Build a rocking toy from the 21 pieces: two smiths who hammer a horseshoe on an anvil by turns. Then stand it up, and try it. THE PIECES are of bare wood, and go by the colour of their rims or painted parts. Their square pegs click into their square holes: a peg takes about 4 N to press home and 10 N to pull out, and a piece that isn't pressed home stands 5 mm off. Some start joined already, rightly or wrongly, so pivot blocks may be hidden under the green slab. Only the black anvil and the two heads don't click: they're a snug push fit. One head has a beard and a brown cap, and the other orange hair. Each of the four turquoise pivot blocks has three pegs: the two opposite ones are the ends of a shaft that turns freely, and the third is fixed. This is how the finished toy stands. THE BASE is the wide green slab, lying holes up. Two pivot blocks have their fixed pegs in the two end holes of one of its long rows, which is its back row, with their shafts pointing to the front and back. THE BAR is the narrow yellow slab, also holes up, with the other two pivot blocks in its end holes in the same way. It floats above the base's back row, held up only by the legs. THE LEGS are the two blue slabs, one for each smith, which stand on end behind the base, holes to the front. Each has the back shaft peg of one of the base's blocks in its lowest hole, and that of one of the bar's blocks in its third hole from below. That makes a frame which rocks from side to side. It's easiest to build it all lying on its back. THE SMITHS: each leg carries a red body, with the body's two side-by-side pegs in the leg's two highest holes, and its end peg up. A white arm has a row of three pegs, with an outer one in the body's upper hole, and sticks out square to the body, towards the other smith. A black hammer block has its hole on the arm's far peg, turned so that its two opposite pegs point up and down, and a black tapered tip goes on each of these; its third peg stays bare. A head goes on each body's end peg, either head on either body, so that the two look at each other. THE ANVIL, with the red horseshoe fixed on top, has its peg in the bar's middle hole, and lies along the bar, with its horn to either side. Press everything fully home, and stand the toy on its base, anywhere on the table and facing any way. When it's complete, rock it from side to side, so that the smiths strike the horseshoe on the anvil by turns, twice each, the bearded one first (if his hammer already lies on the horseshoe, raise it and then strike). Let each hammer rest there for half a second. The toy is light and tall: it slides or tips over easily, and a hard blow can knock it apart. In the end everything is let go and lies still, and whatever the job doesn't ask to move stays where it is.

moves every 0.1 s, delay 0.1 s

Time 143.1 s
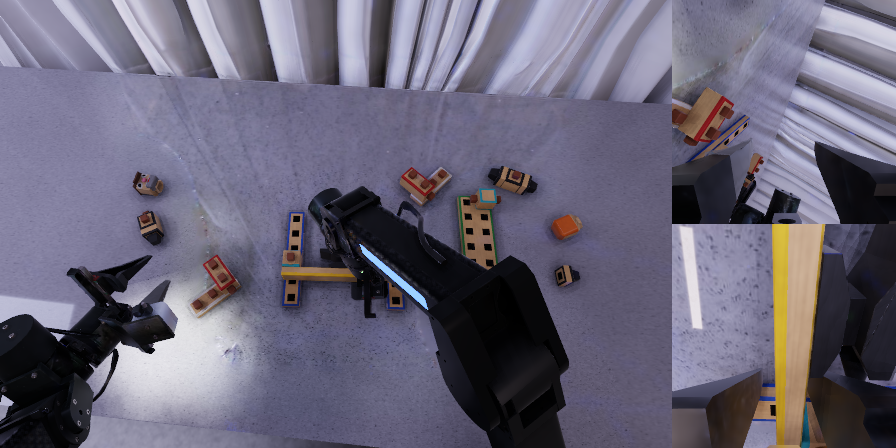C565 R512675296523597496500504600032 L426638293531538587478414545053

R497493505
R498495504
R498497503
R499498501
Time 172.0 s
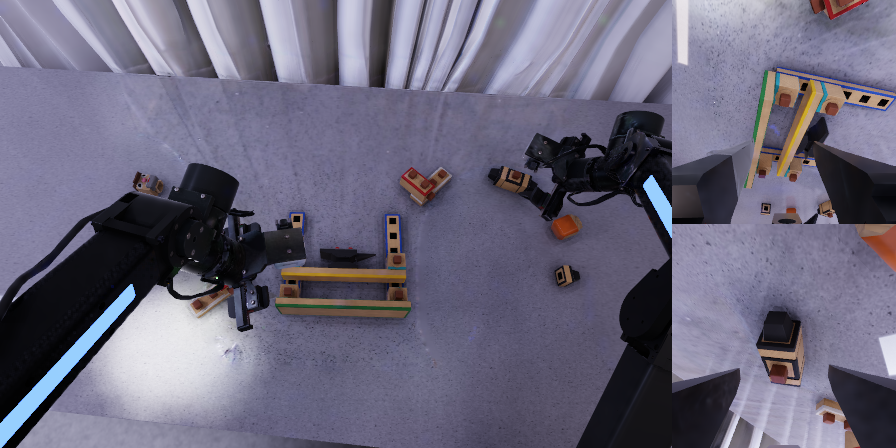C565 R588665348467583545449524417066 L467639292531595507478500598070

L478491509501492500506
L480493510500492500500
L474493514500490499500
L467493518501487499500
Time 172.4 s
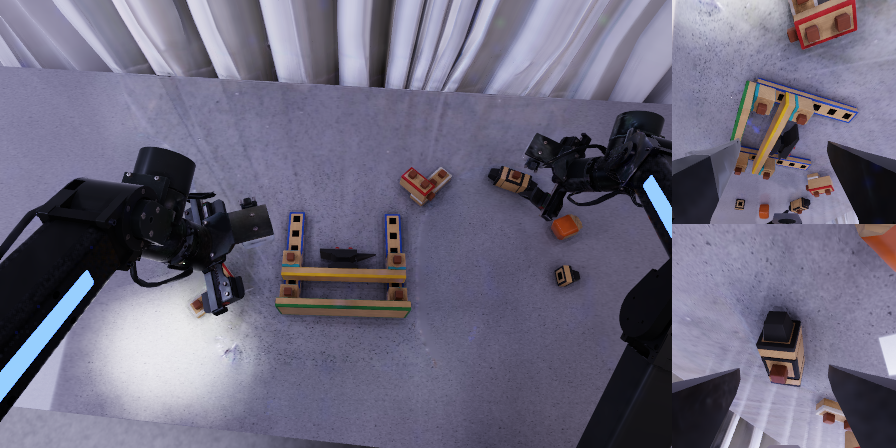C565 R588665348467583545449524417066 L457635297531594512466499594076

L479497511500491500500
L481499513499491499500
L474499517499488499500
L467499521500485499500
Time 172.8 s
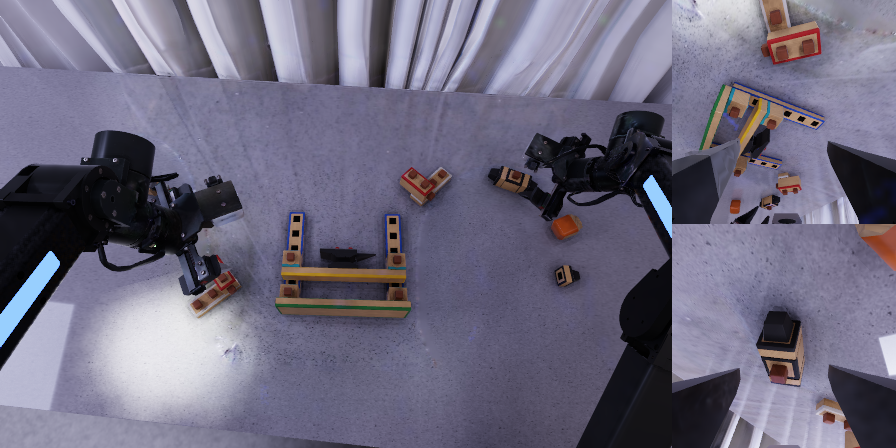C565 R588665348467583545449524417066 L447634303530594517454498589076

L479500513500490500500
L480501514500491500500
L474502519501489499500
L466502522501485499500
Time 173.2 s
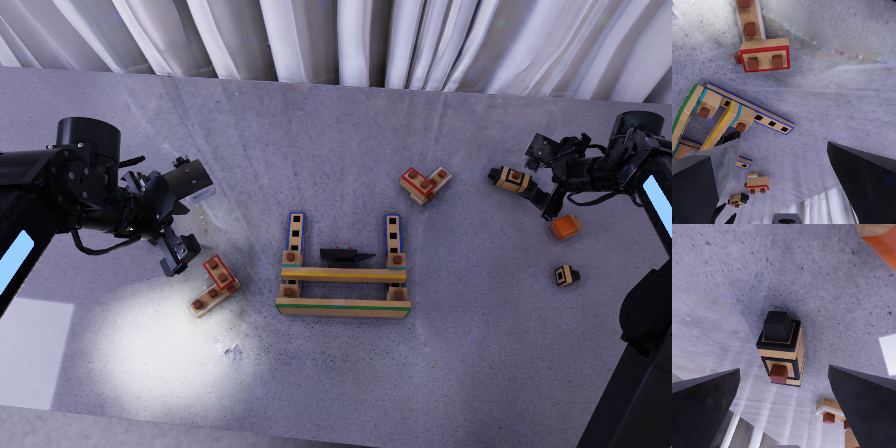C565 R588665348467583545449524417066 L438633310528593522442498582076

L479502515500490499500
L480502515501490499500
L474504518501488499500
L466505521501485499500
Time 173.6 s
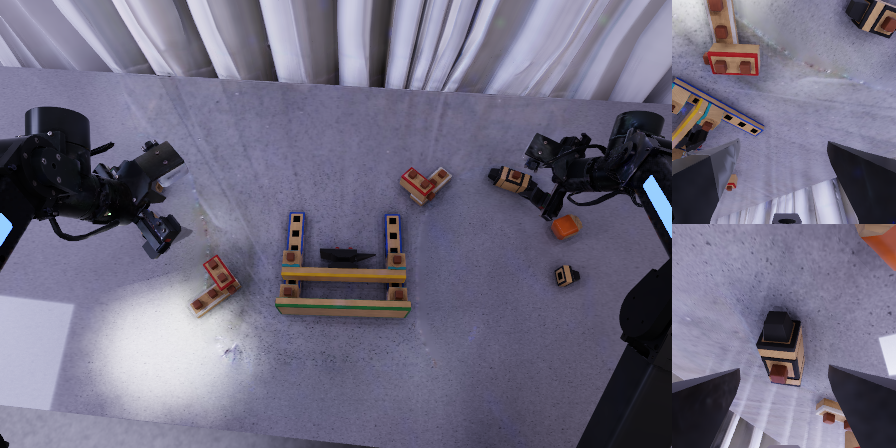C565 R588665348467583545449524417066 L428633316526593527431498573076

L477504514500490500500
L478505515501490500500
L473507518501488499500
L465510522501485499500
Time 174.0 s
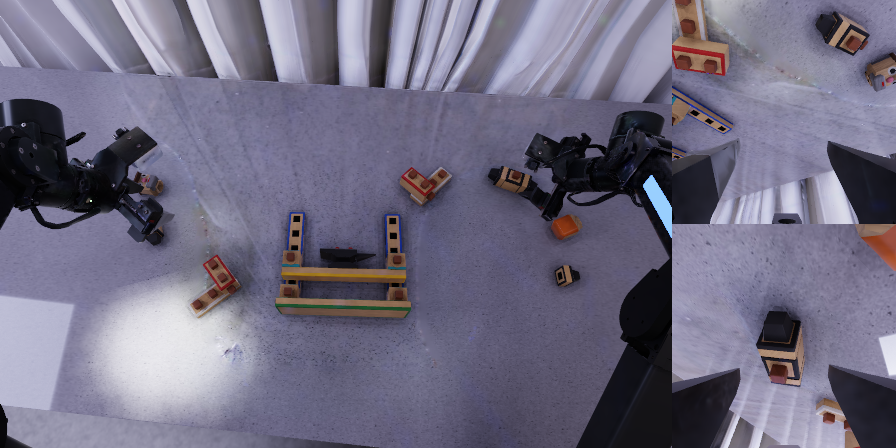C565 R588665348467583545449524417066 L419634323523592532422498563076

L466513522501484499500
L469515523502484499500
L470516523502485500500
L471519525502485500500
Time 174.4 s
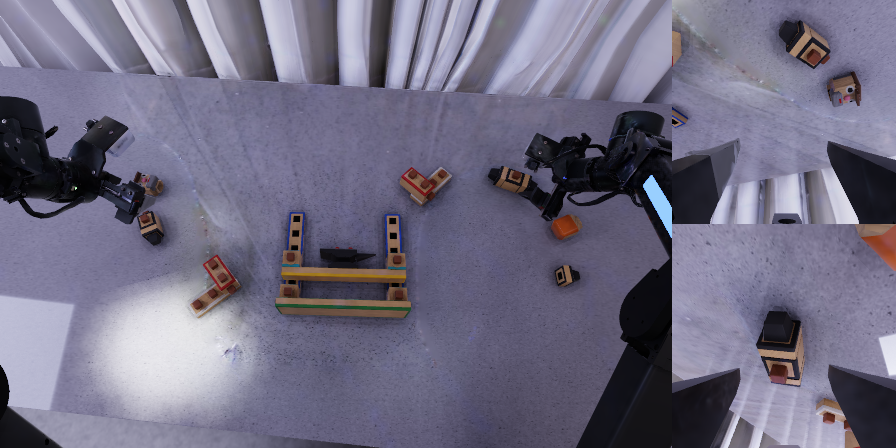C565 R588665348467583545449524417066 L407639331519591537412499547076

L474522526502484500500
L476523524501485499500
L483516517501489500500
L487515514501491500500
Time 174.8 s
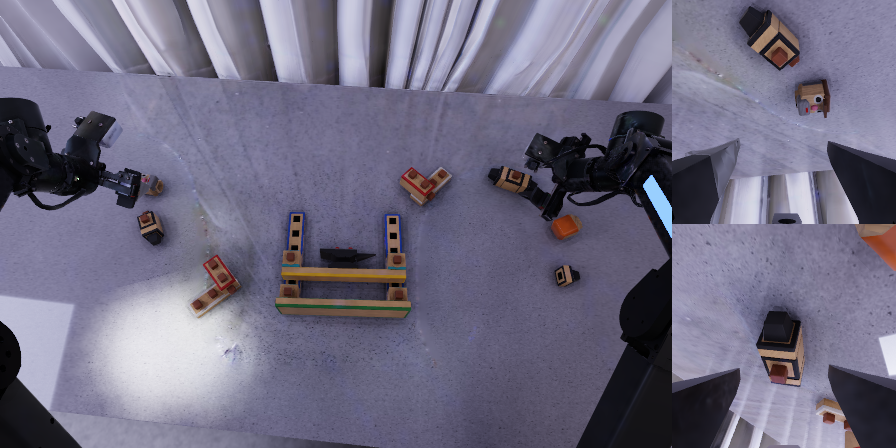C565 R588665348467583545449524417066 L399646339514590541405500532076

L490515514501492501500
L491517513501492501500
L492515511501493501500
L493511511501494501500
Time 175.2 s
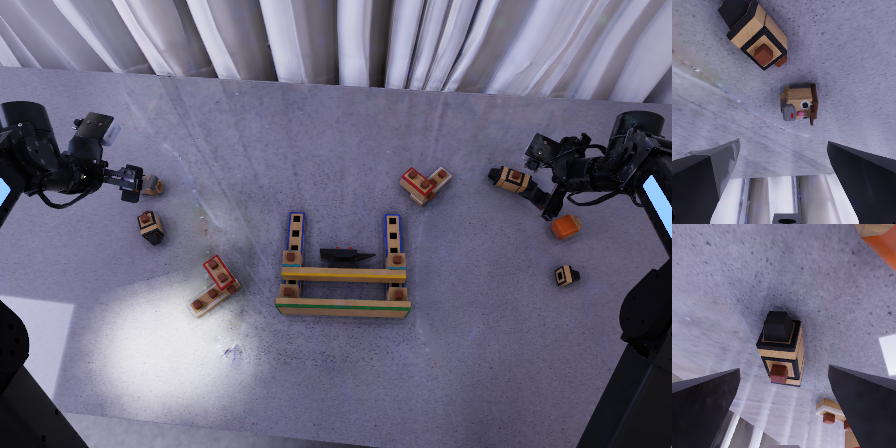C565 R588665348467583545449524417066 L397650343511589543403500525076

L494510509501495501500
L495510508501496501500
L494510507500496501500
L494510507500496500500
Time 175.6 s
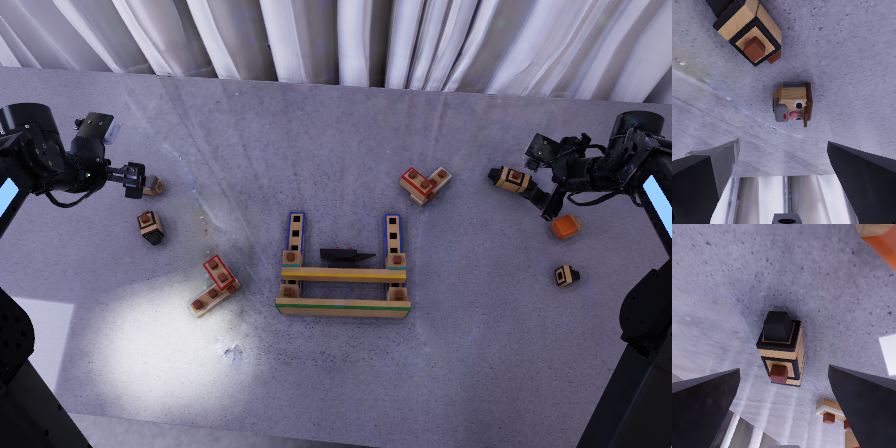C565 R588665348467583545449524417066 L396653345510589545402500521076

L495509507500496500500
L496508505500497501500
L497506503
L497504502
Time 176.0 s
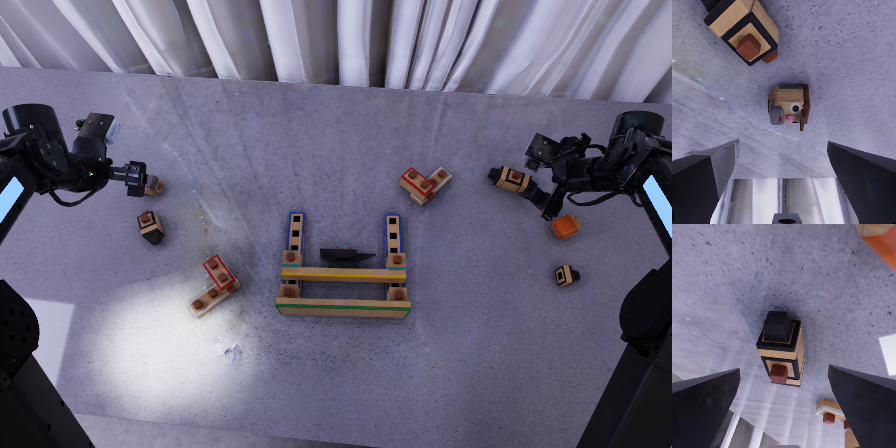C565 R588665348467583545449524417066 L395654346509589545402501519076

L497504502
L498505502
L498505502
L498504502
L499502501
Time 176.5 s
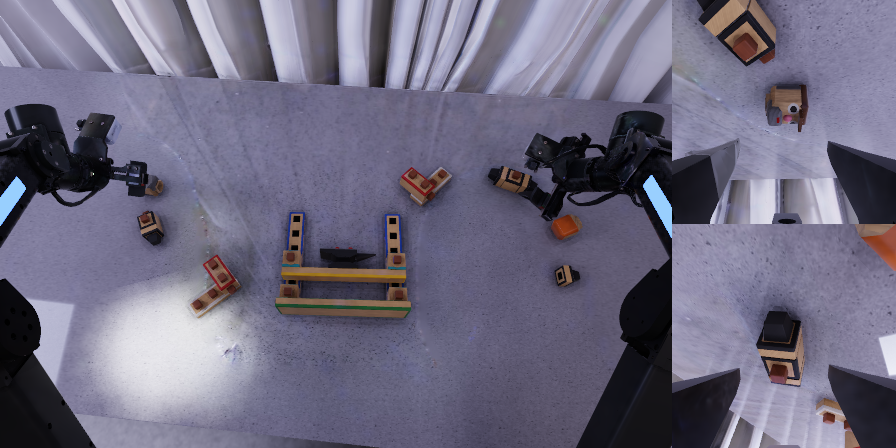C565 R588665348467583545449524417066 L395655347508589545402500518076

hold
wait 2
R499503502 L500515503
R498505504 L500526505
R497507505 L501531504
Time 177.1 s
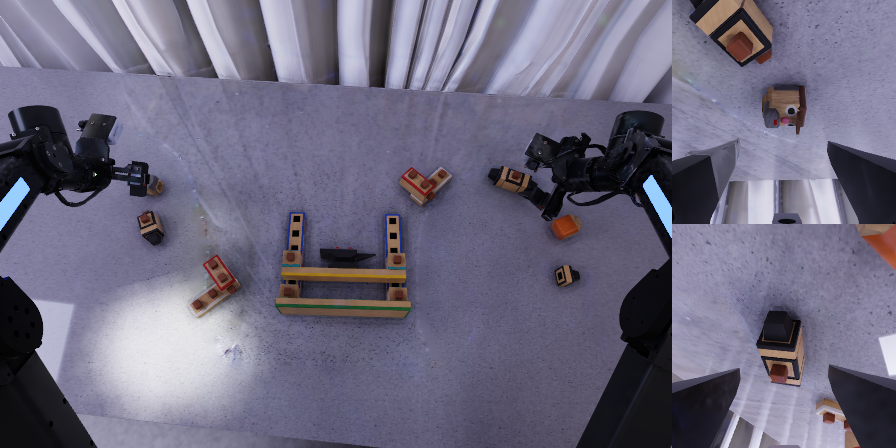C565 R588665349467583545449525417066 L394660348507589545402499518076

R497509504 L501525503
R499507502 L500511503
R499509504 L500509504
R498512505 L500509506
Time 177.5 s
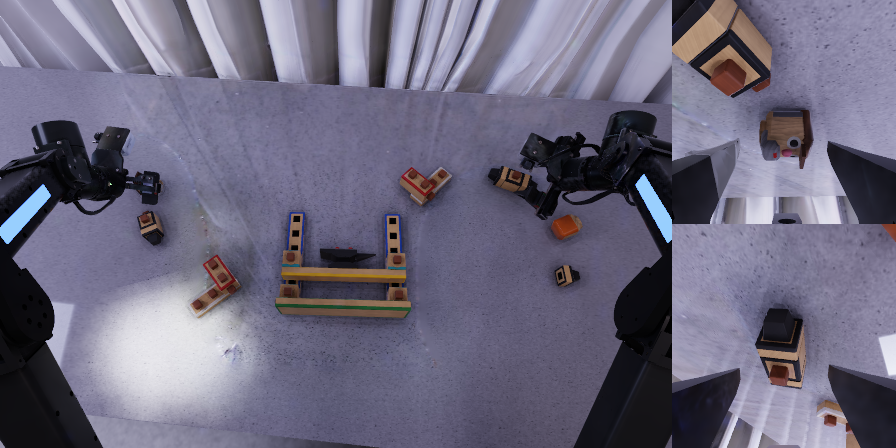C565 R587667350467583545450525417066 L395666349507589545402499517076

R497514505 L501511506
R497512504 L501509504
R500507503 L501505502
R500507503 L500505502
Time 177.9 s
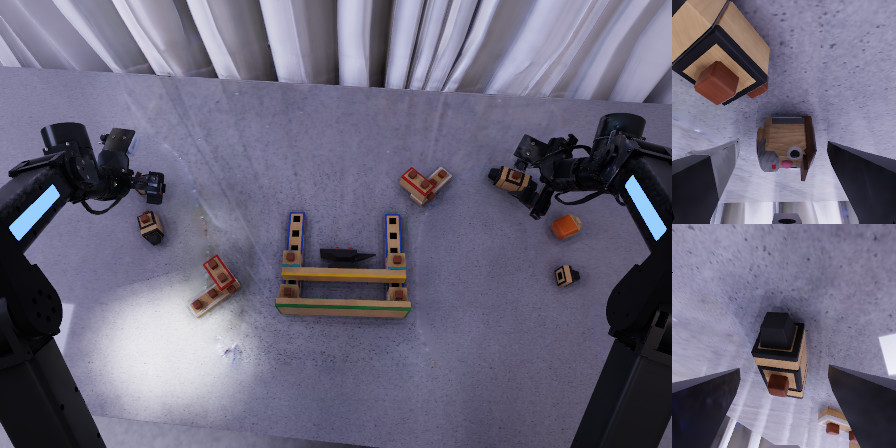C565 R585670352466583545450524417066 L395670351507589545402499517076

R500508503 L500506503
R500509503 L501507503
R500508502 L501505502
R501506501 L500503502
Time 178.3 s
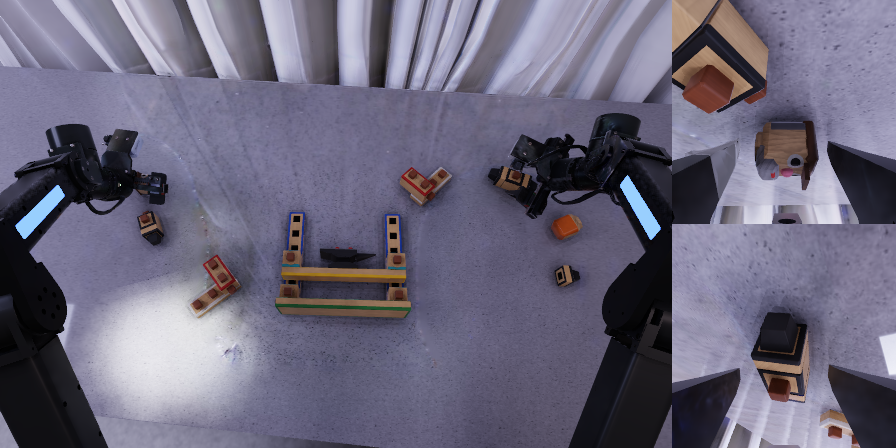C565 R585671353466583545450525417066 L395672352507589545402499518076

R501506501499501499460 L500503502500500500460
R501506501499501499460 L500503501500500500460
R502506500499501499466 L500502500500500500472
R502505500499501499483 L500501500500500500488
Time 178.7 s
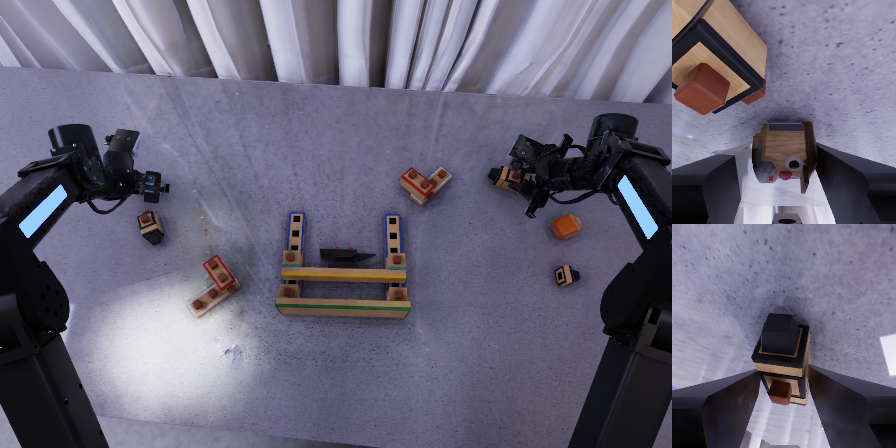C565 R584672353466583545450525417035 L395672352507589545402499517048

R502505500499501500484 L500501500500500500488
R502505500499501500484 L500501500500500500488
R502505499
R501505499
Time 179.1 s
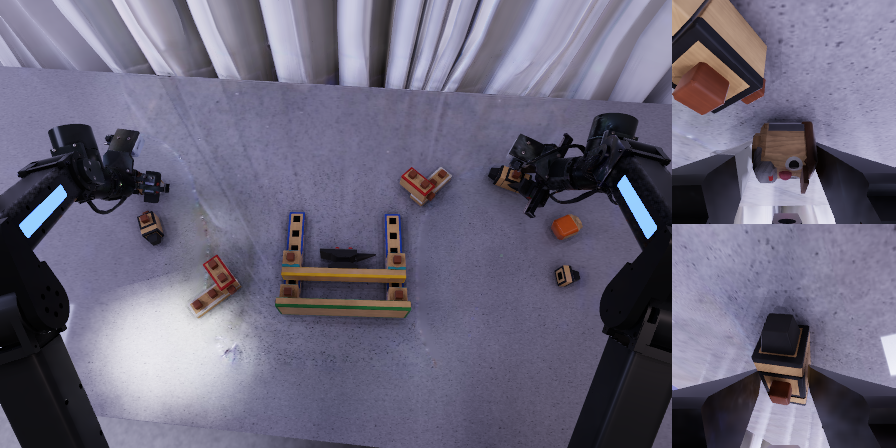C565 R585672353466583545449525417035 L395672352507589545402499517048

R501504499
R501504499
R501504499
R501502500
R500500500
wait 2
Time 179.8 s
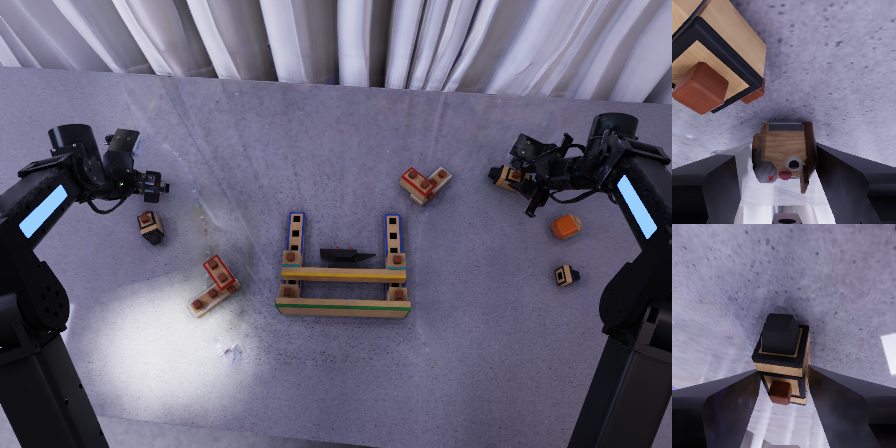C565 R585672353466583545449524418035 L395672352507589545402499517048

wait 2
R500494500 L500494500
R500488500 L500488500
R500480500 L500480500
R498472501 L500472501
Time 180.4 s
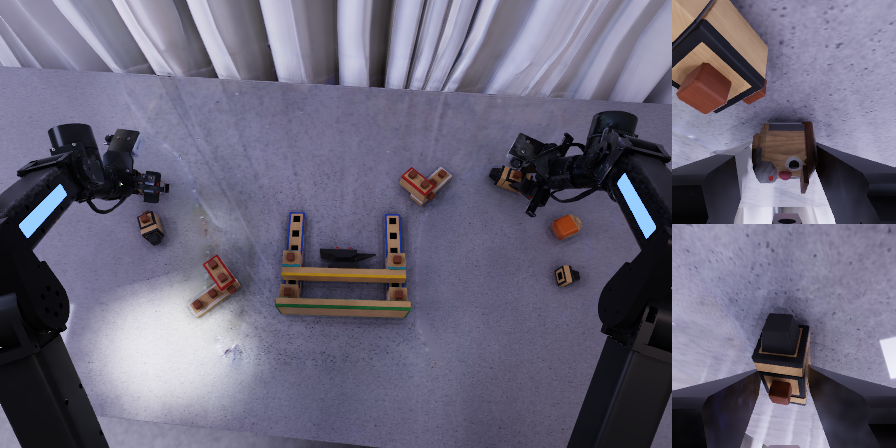C565 R585671353468584543449523417035 L395672352508590543402500517048

R489470502501501503490 L513471498502495500490
R480470503500503504490 L526475493502489501490
R473471504499504504490 L534479492501486501490
R470475503498504505490 L536482494502485500490
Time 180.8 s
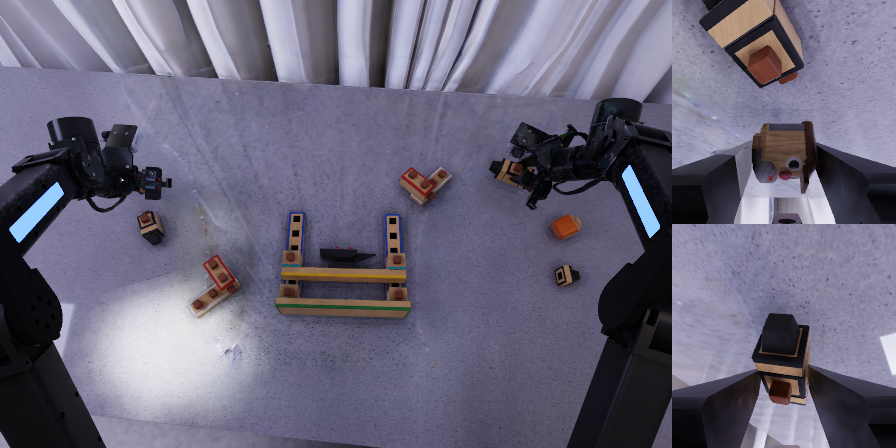C565 R580664353468585542446520418035 L403665348502590543400499507048

R471477503498505505490 L534484493503484500490
R474479503498506504490 L528487493503483501490
R472481504498506504490 L529488493503484501490
R470482504497506505490 L531490493503484501490
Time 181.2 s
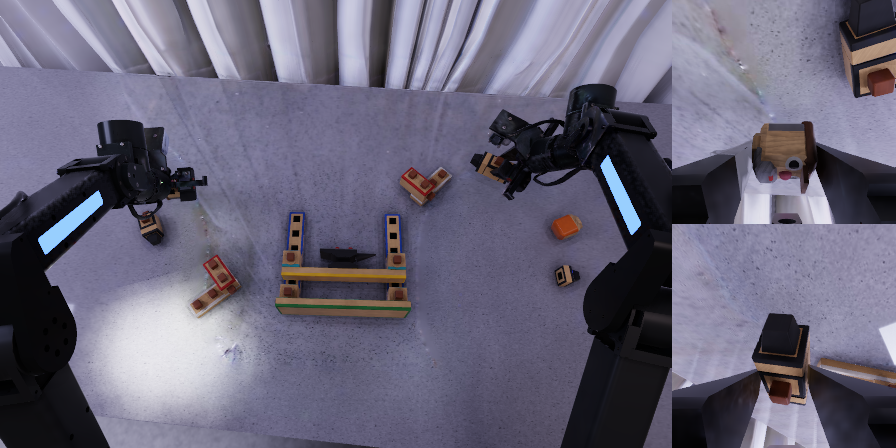C565 R570660354468586540440514421035 L417662344494590543401499490048

R471483504497505505490 L530491492503484501490
R471487503497506505490 L530494492503483501490
R470493502496506505490 L530495492503483501490
R471496502496506505490 L529496492502483501490
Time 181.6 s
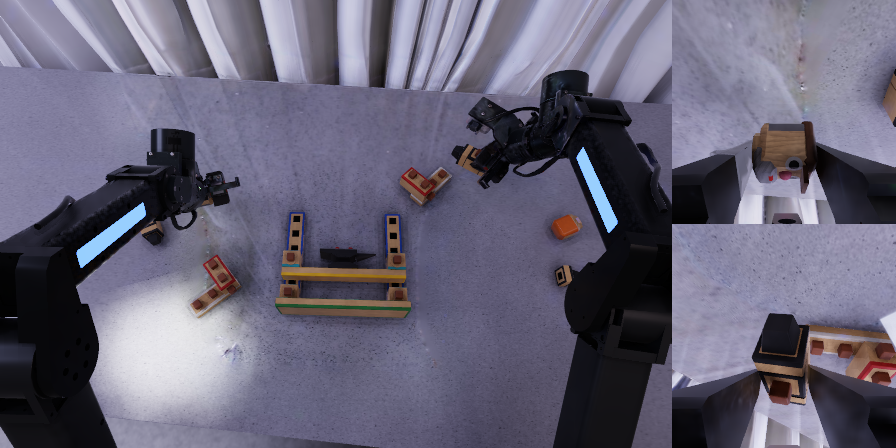C565 R559657355468587538434507426035 L430663339485590542404497472048

R481495502498504503490 L516494495502489500490
R488498502499503503490 L509499496502491500490
R490500502500502503490 L507503496502491501490
R488502503500502503490 L511504497502492502490
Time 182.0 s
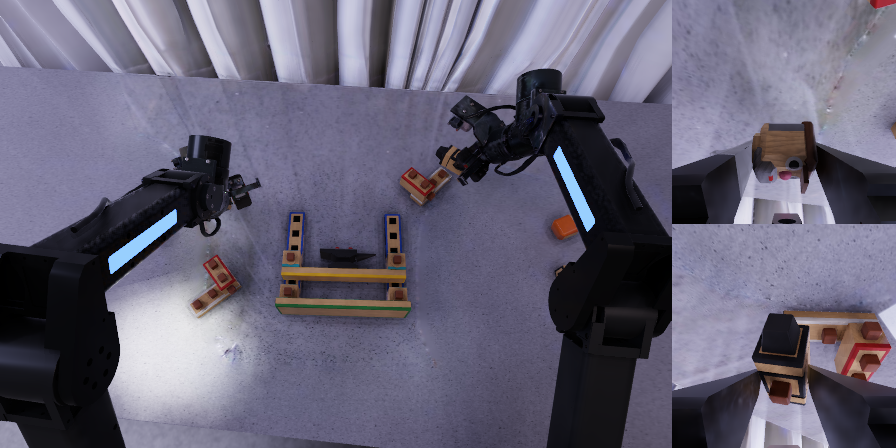C565 R554659355467588535430503429034 L436664337480589541408498460048

R487501503 L511505497501494501490
R490499503 L507504498501495501490
R493498503501501502490 L502502498501494502490
R494497504 L503501498501495502490
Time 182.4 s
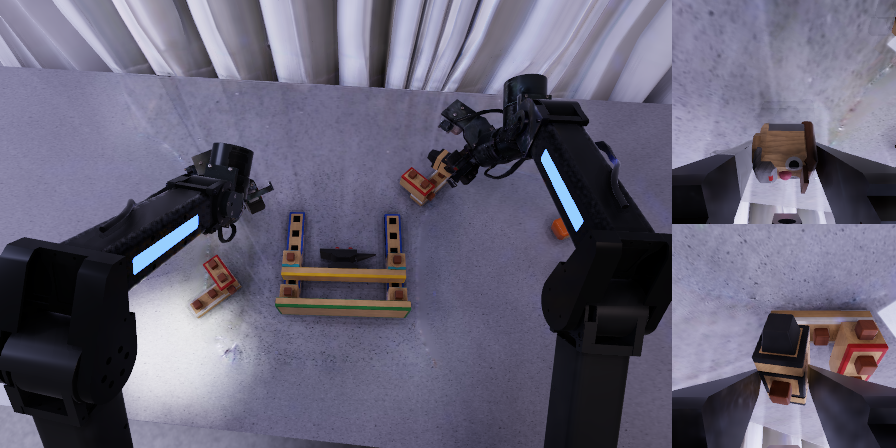C565 R550661355467588535429501430034 L441667335478589540411498455048

R494496503 L502499499501497501490
R495496503 L498500500
R497497504502500502490 L496502501
R498499503 L496505501
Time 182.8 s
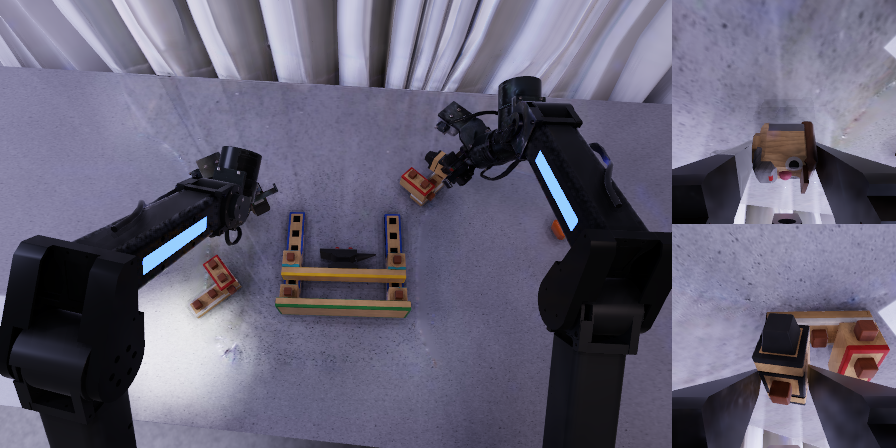C565 R549663355468588534428500431034 L442669335478589539411498454048

R498497503502499502490 L496501501
R498495503503499502490 L496498501
R498494503503499502490 L497496501
R498492503502499502490 L497496501
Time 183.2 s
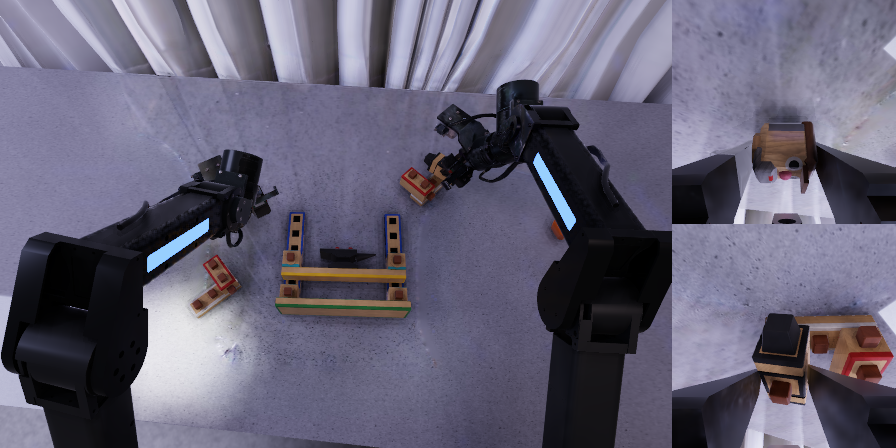C565 R549665356468588535428501431034 L442671335478589539411498453048

R498491502 L497496501
R498491502 L497495501
R498494501 L497496501
R499494501 L498496501
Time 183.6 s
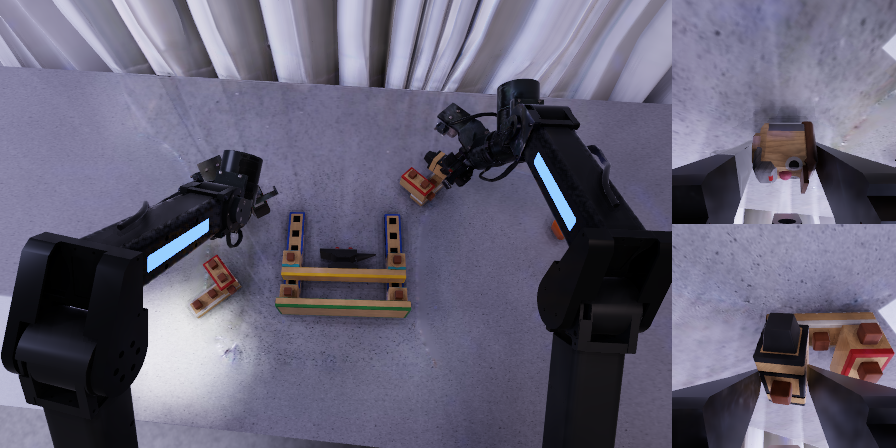C565 R549664356466588535428500430034 L441670335476589539412497453048

R499495501 L499497501
R499496501 L499497501
R499497501
hold
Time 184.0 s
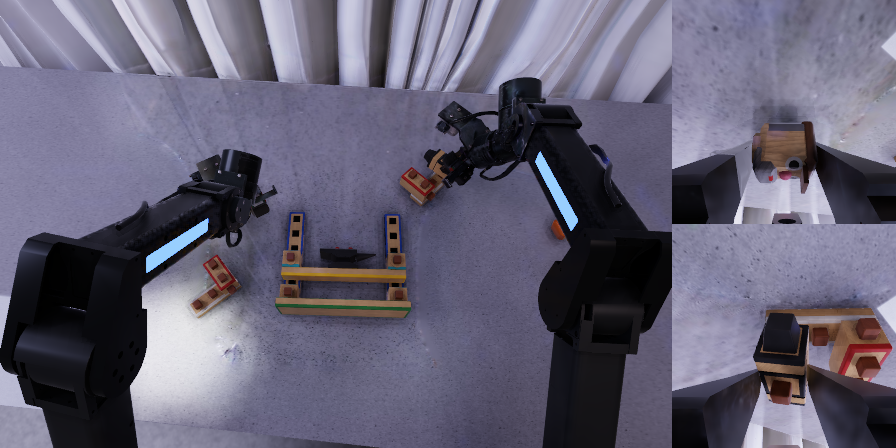C565 R549663356466587535428500430034 L441670335476589540412497453048

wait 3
L501503500
L501506500
L501507501
L501509500
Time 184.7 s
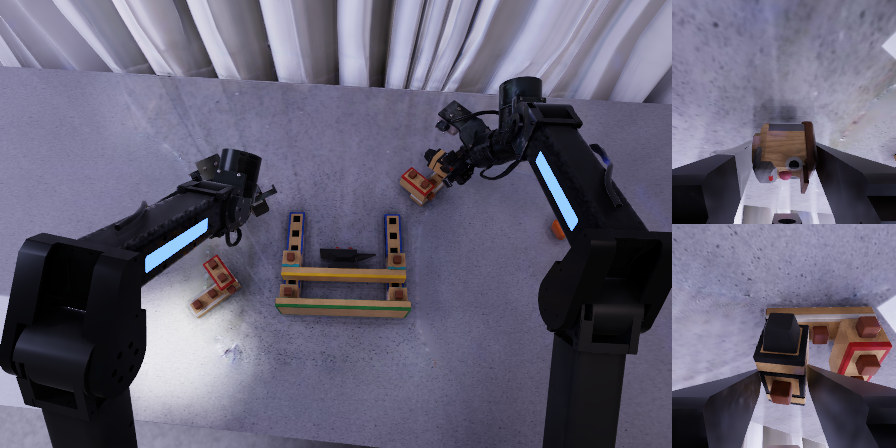C565 R549663356466587535428500430034 L441670335476588540412498453048

L501508499
L501506499
L501505499
L501505499
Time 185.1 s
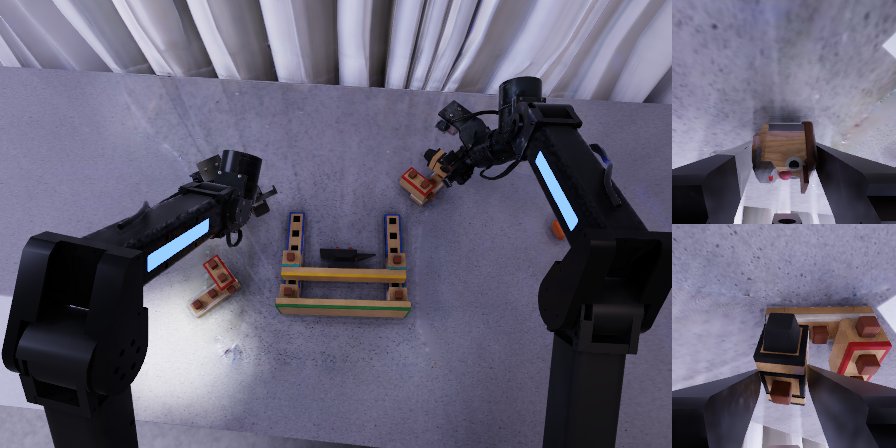C565 R549663356466587535428500430034 L441671335476588540412498453048

L501505499
L501505499
L501504499
L500502500
hold
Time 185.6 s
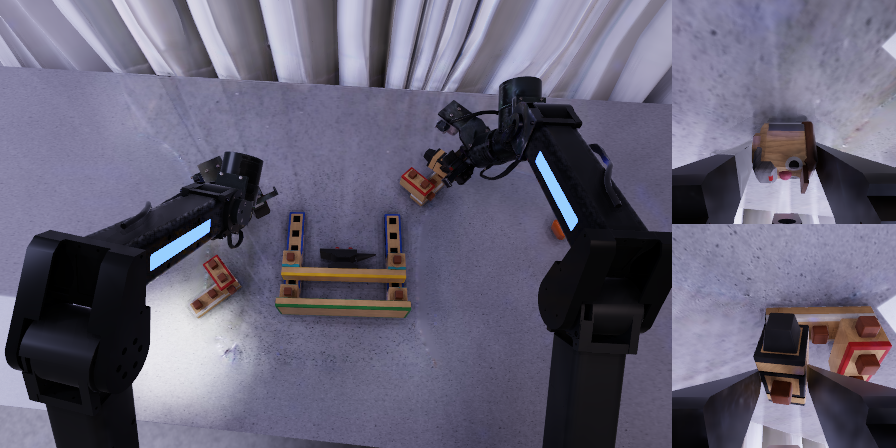C565 R549663356466587535428500430033 L441672335476589540412497453048

hold
hold
L500500500500500500524
L500500501500500500524
L500500501500500500516
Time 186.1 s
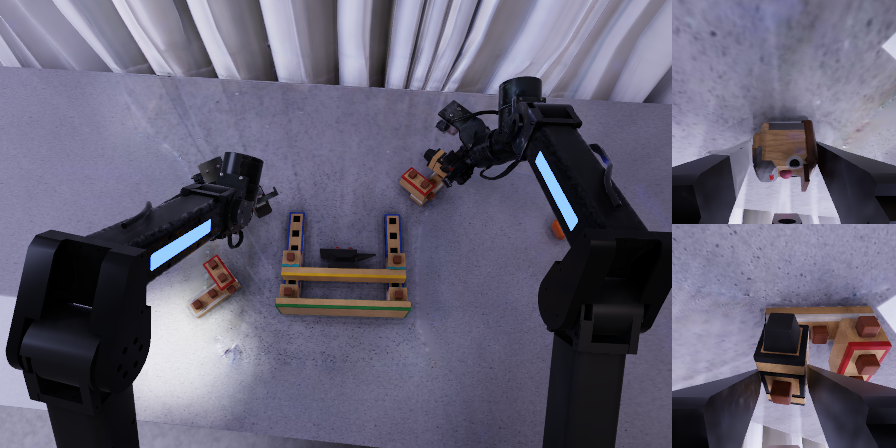C565 R549663356466587535428500430033 L441672335476589540412498453068

hold
hold
hold
R500500500503502497490
R499500500506503495490
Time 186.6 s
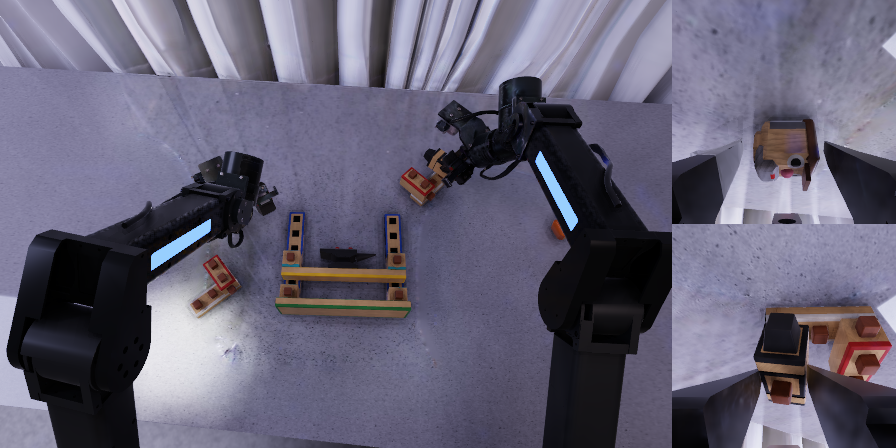C565 R549663355466587536428501430033 L441672335476588540412498453070

R500499502509505493490
R502499504510506492490
R505502506507504494490
R505505507504503497490
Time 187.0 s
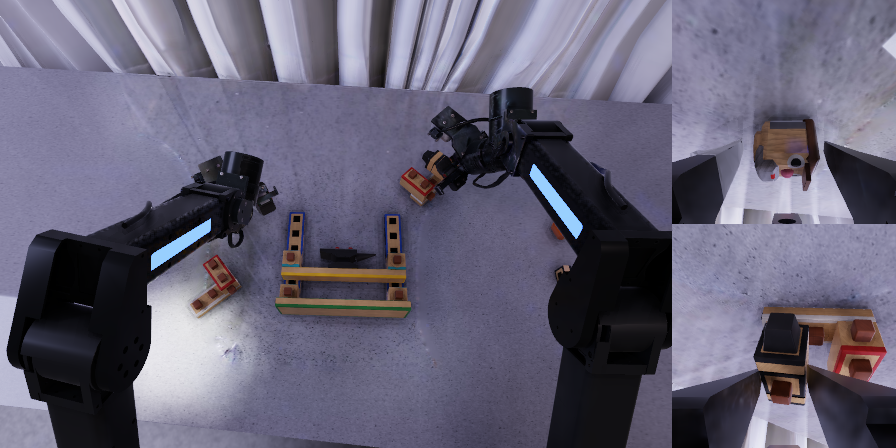C565 R548662356474585545426513434033 L441672335476589540412498453070

R505506504
R505506501
R505506501
R505506500
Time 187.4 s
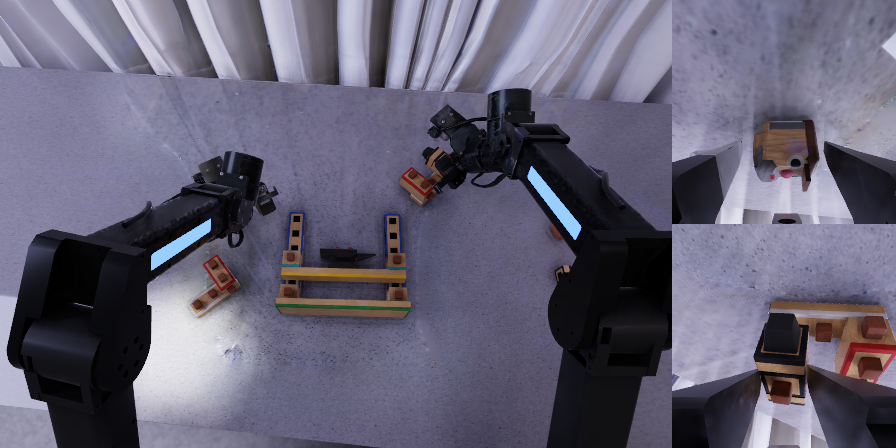C565 R548662356475585547426514434033 L441672335476589540412497453070

R505505501
R505505501
R503505500
R502503500
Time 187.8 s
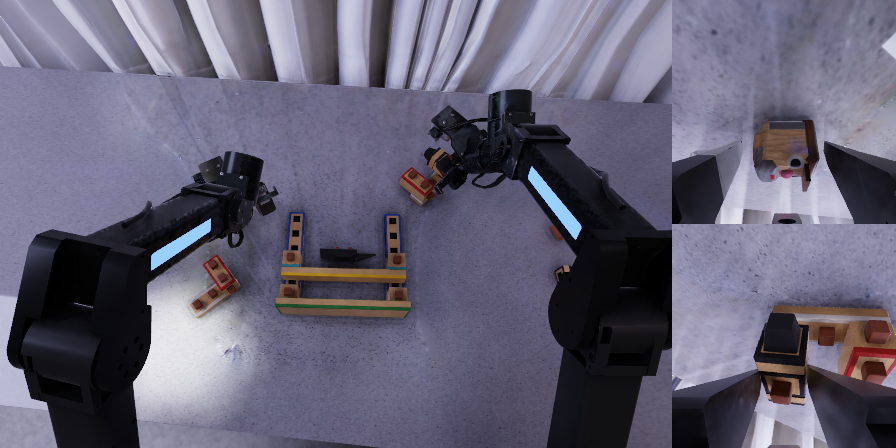C565 R549663357476585547425515435033 L441672335476589540412497453070

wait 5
R500502500
R499504500500500499490
R499504500
R499502500
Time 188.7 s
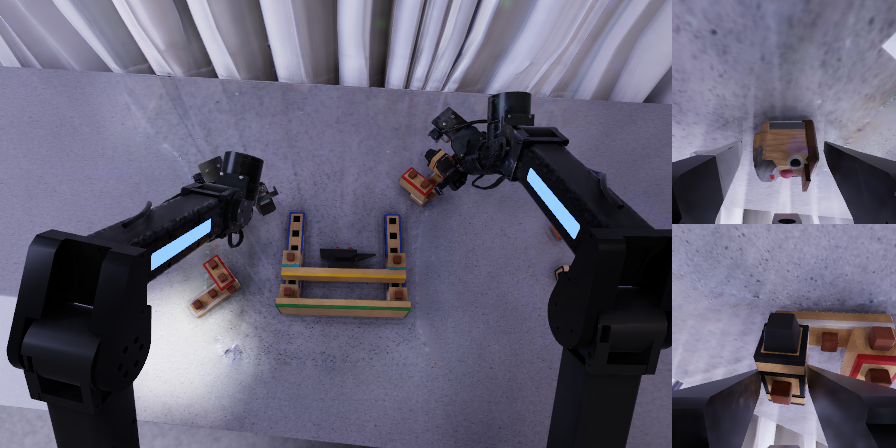C565 R549664357477585547425515435033 L441672335476589540412497453070

R498501500
R498501499
R498501499
R498501500
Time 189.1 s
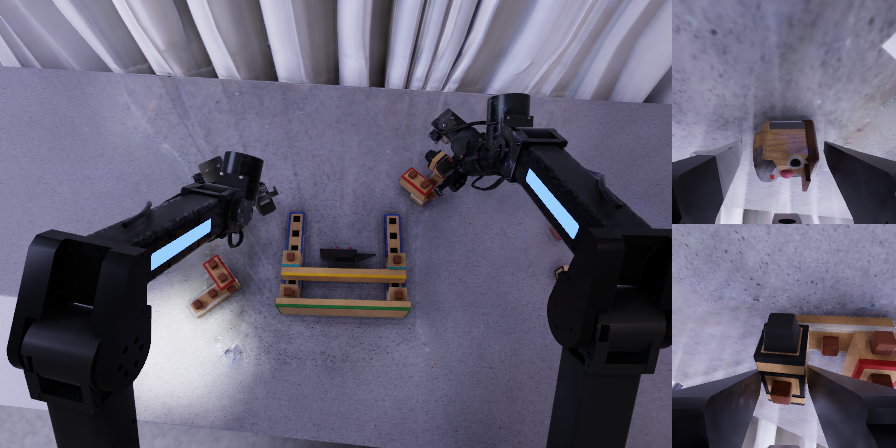C565 R549665356477585547425515435033 L441672335476589540412497453070

hold
R498500500
hold
R499500500
R499501500
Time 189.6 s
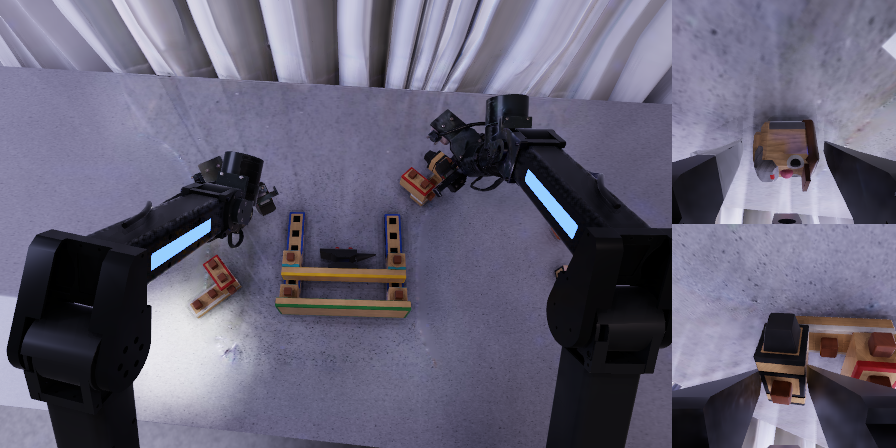C565 R549665357477585547425515435033 L441672335476589540412497453070

hold
R500503499
R501504498
R501503498
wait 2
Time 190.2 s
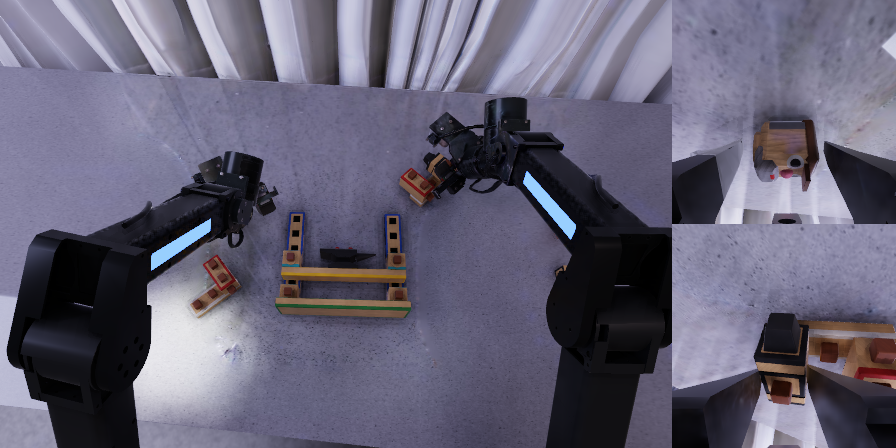C565 R549666356477585547425515435033 L441672335476589540412497453070

hold
R500501500
R499503500
R500509497499501499490
R501514494497501499490
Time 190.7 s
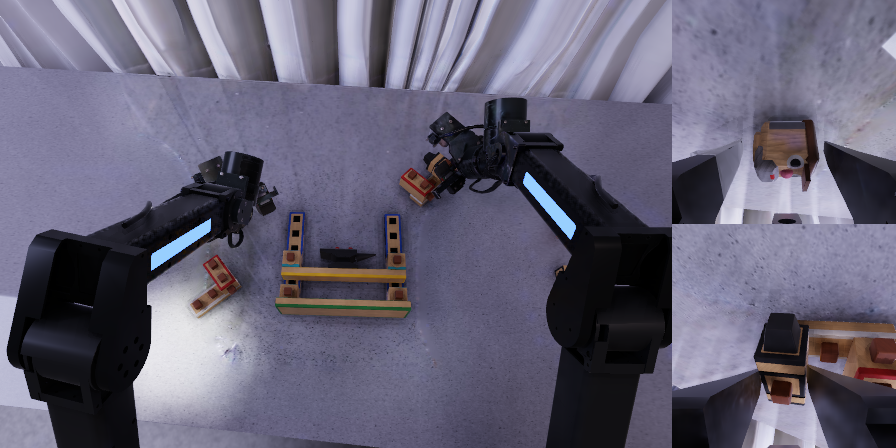C565 R549667356477585548425516435033 L441672335476589540412497453070

R502515492496501499490
R502516490495501498490
R503518488493501498490
R503519487492501498490
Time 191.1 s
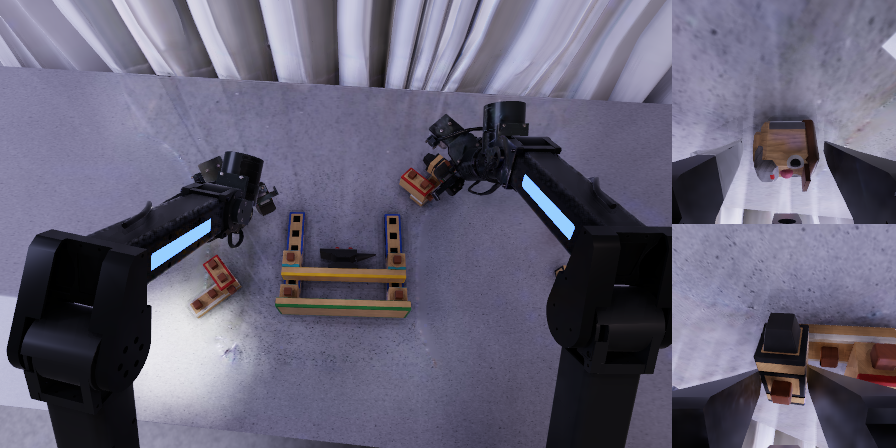C565 R549668356478585548425516436033 L441672335476589540412497453070

R503520486492501498490
R504522485492501498490
R504524484491501497490
R504523484491501497490
R504523484491501497490
R504523484491501498490
R505523484491501498490
R504523484491501498490
R504523484491501498490
R505523484491501498490
R504523484491501498490
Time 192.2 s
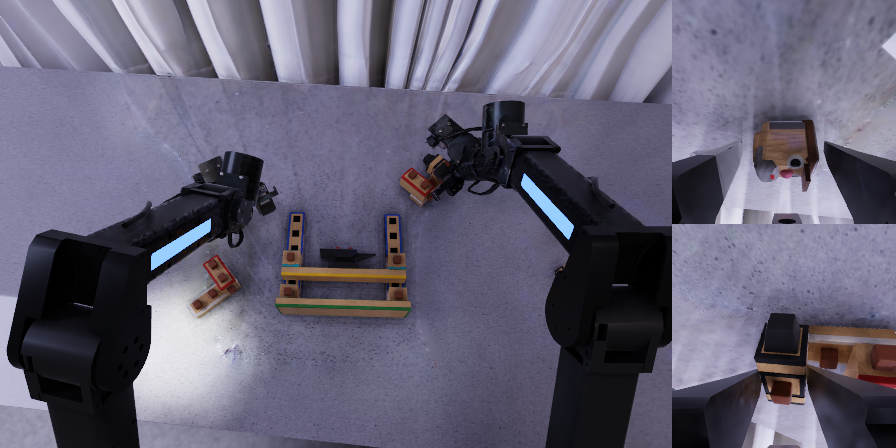C565 R549668356478585547425516435033 L441672335476589540412497453070

R503509490495501499490 L502494497
R501496497498500499490 L503489495
R500490500500500500490 L504487494
R500484499 L506479492
R499476500 L508473488
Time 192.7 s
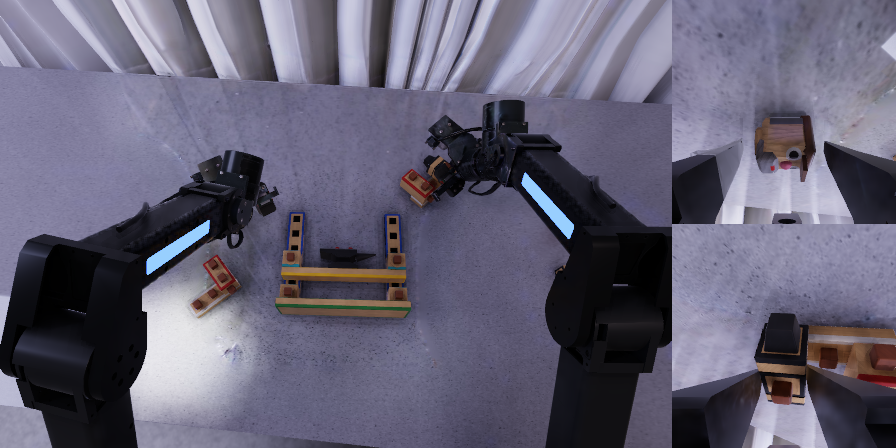C565 R549668355478586545425515435033 L442669333476589539412497453070

R492470495497502506490 L510470491505506501500
R485470488493504511490 L510472494509512502500
R479474482489505516490 L510475498512516503500
R477476481488505517490 L512474502513518503500
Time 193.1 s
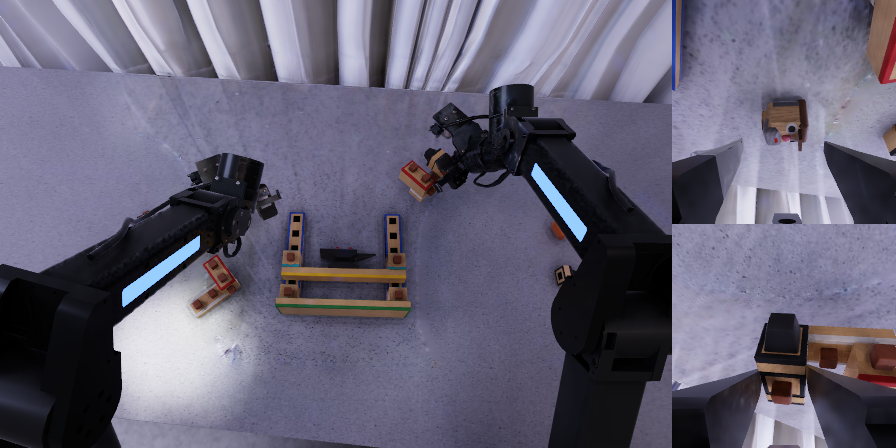C565 R546658352472587541422504438033 L445659329479585548407498463070

R477478481488505516490 L514475503513519502476
R478479481488506515490 L514476502513519502476
R477480481487506515490 L514477502513519502487
R478480481487506515490 L514478502514519502500
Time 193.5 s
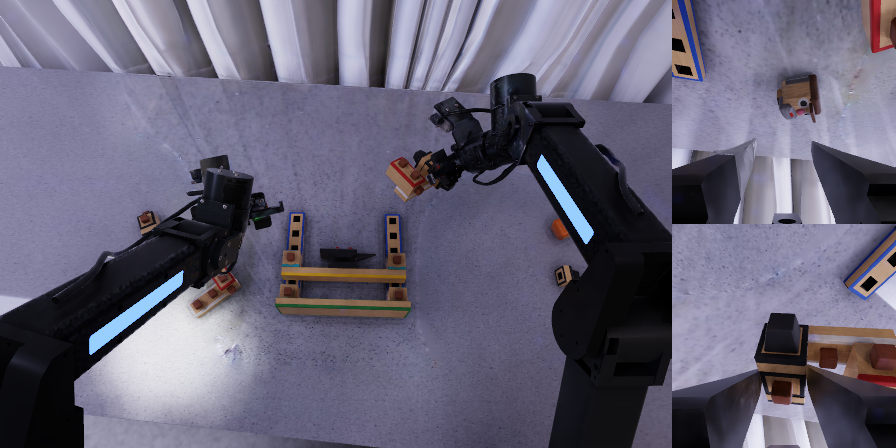C565 R538652346459586531419481445033 L449651328489577563401500484047

R478482481487506515490 L515479502514519502500
R479484481486506514490 L514479502514519502500
R479484481486506514490 L514479502514519502500
R478485481485506514490 L514480501514519502500
